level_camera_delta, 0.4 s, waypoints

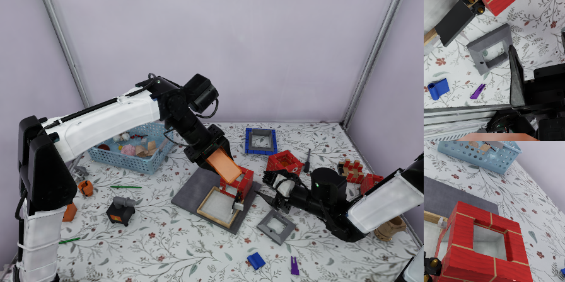R 148 562 478, -73 23 64, 47 -51 72, 61. L 24 453 451, 58 81 -7, 74 -49 46, 48. Camera 678, 0 64 77, 100 1 0

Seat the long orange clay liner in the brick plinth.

R500500500500500500501 L514513537543523512487
